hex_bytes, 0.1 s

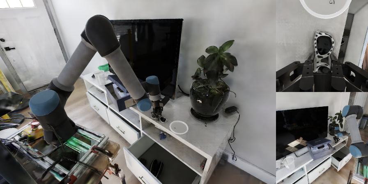R 95 657 717, 13 99 -11, -59 -1 -81, 28. Camera 678, -4 52 85, 100 8 0

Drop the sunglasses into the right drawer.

8047FE7E6800800800FFF
